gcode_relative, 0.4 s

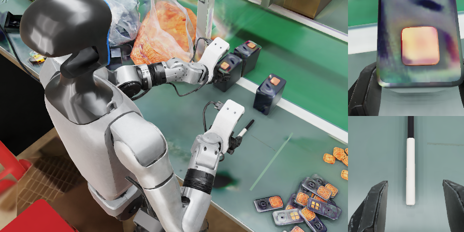R 289 -168 78, 81 7 -59, 10 -100 1, 43. L 459 9 75, 84 -2 -55, -1 -100 1, 56. Camera -194 -421 825, 44 43 -79, 70 -71 0

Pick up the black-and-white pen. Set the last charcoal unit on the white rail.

T1 G91 G1 X0.5 Y-0.3 Z0.6 A0.4 B-0.3 C0.2 S44.0
T2 G91 G1 X-0.1 Y0.2 Z-3.3 A0.4 B-0.1 C0.4 S84.0
